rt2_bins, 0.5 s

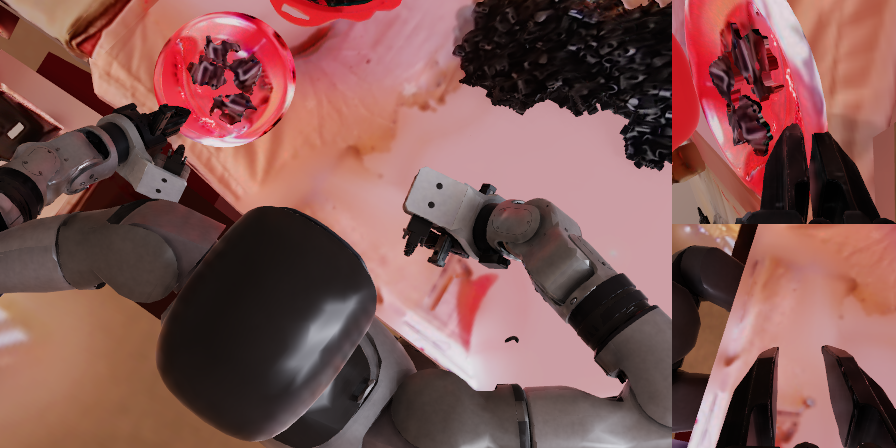R 181 -16 125, -17 60 -79, 97 25 -2, 25. L 134 287 16, 73 -15 -67, -66 13 -74, 2. Camera -13 -57 1072, 14 11 -98, 61 -80 0

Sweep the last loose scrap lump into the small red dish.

0 127 128 128 128 128 128 179 129 128 128 128 128 128 194
